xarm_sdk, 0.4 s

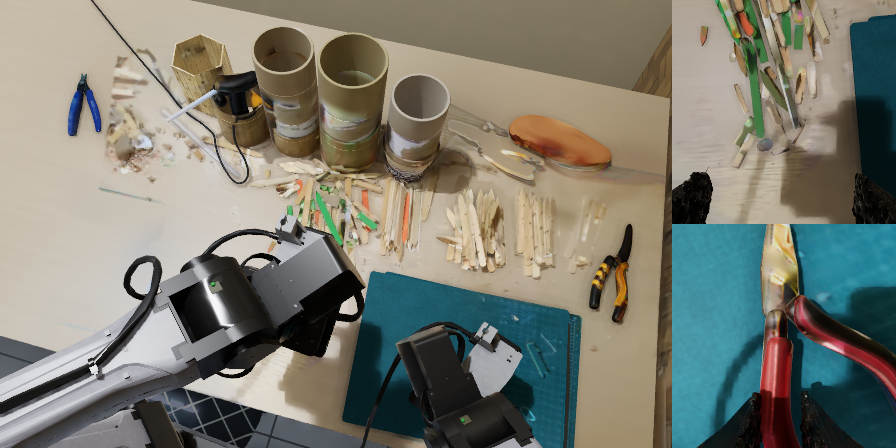R 208 -122 31, 39 -11 -91, -29 -96 -1, 22. L 213 109 149, 36 1 -93, 0 -100 -1, 70. Camera 60 2 802, 38 13 -91, 33 -94 0
right.set_servo_cartesian([208.3, -121.7, 31.3, -179.6, -23.9, -16.9])
right.set_gripper_position(198)
left.set_servo_cartesian([212.6, 109.4, 149.0, -179.3, -21.0, -0.4])
left.set_gripper_position(631)

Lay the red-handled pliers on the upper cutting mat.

right.set_servo_cartesian([207.7, -123.7, 30.1, -180.1, -24.6, -17.1])
right.set_gripper_position(0)
left.set_servo_cartesian([212.7, 109.3, 149.0, -179.3, -21.0, -0.4])
left.set_gripper_position(629)
